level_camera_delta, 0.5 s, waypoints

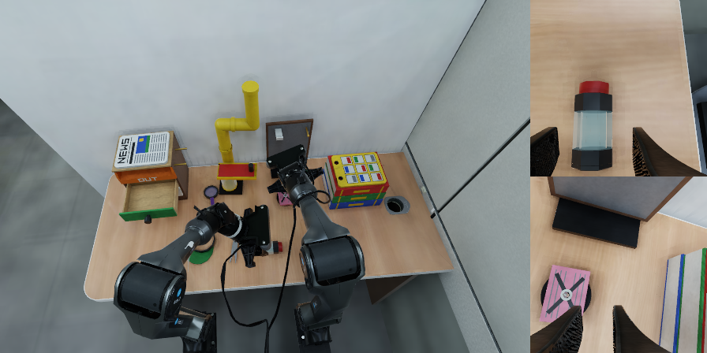R 78 787 503, 10 86 49, 94 -25 24, 23. L -23 841 322, 49 87 2, 6 -1 -100, 53. Camera 916, -2 83 55, 100 2 0

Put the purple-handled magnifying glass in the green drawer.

R500500500500500500501 L497487503502499500501
